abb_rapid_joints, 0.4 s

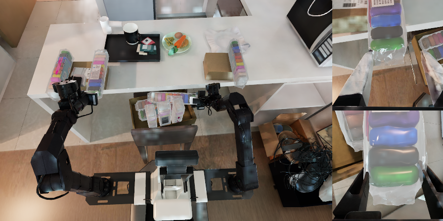R joints 11 143 -72 -23 28 -77, 501 -161 -105, 52 57 -64, 80 -5 60, 59. L joints 7 93 -66 14 -5 9, 381 359 163, 81 -1 -59, -6 -100 -7, 57. Camera -88 37 844, 47 -3 -88, -3 -100 1
T_ROB_R: MoveAbsJ [10.6,142.8,-72.0,-22.7,28.3,-76.5], vmax, fine, tool0;
T_ROB_R: g_MoveTo 58.7;
T_ROB_L: MoveAbsJ [6.6,93.1,-66.3,13.9,-5.4,8.7], vmax, fine, tool0;
T_ROB_L: g_MoveTo 56.8;

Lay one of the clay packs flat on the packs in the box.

T_ROB_R: MoveAbsJ [13.1,153.0,-82.7,-21.6,38.2,-83.9], vmax, fine, tool0;
T_ROB_R: g_MoveTo 18.5;
T_ROB_L: MoveAbsJ [9.0,94.0,-67.2,13.0,-7.5,5.5], vmax, fine, tool0;
T_ROB_L: g_MoveTo 57.4;
